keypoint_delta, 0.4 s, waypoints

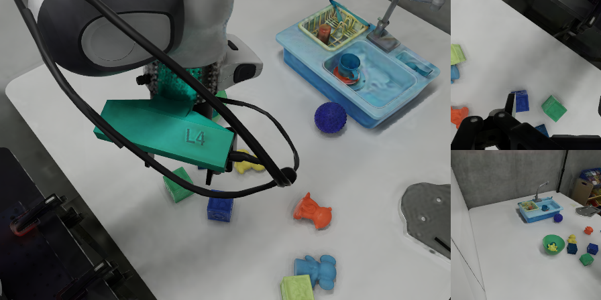R -67 471 268, -12 98 -15, -96 -7 28, 88. Camera 826, 0 84 55, 100 0 0

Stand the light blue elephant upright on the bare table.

R655620474485513571488487456
